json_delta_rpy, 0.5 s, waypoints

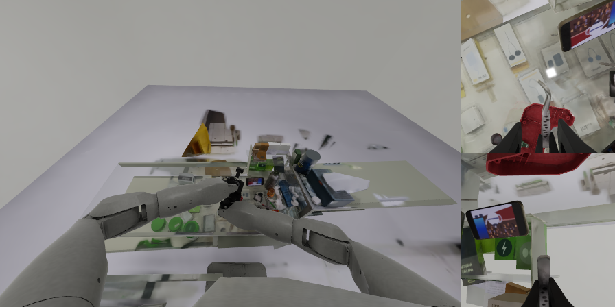R 542 20 129, 74 -32 -59, 39 92 -1, 7. L 564 17 176, 48 -20 -86, -40 -92 -1, 27. Base. Camera 159 61 941, 66 0 -75, 0 -100 1

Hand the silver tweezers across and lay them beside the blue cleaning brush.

{"right": {"position": {"x": -0.3, "y": -0.2, "z": -0.7}, "rotation": {"roll": 0.0, "pitch": 0.2, "yaw": -0.1}, "grip": 0.00}, "left": {"position": {"x": 12.1, "y": -4.5, "z": -18.5}, "rotation": {"roll": -0.2, "pitch": -0.4, "yaw": 0.2}, "grip": 0.31}}
